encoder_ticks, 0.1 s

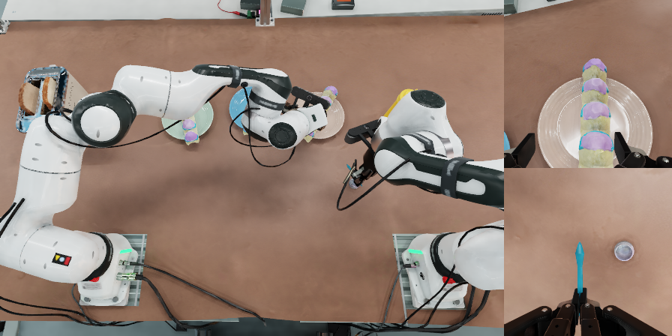R joints 23 -23 20 -162 30 130 -8, 211 -274 152, -23 14 -96, 41 -88 -23, 4. L joints -14 63 -57 -89 109 132 -90, 476 -144 104, 60 -33 -73, -49 -87 0, 87. Camera -42 33 1046, 32 2 -95, 0 -100 -2
2306,1783,2271,205,2391,3532,1961,4,1885,2768,1399,1031,3285,3548,1029,87

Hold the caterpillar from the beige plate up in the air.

2304,1779,2269,202,2393,3528,1986,0,1855,2798,1397,1080,3267,3549,1071,88
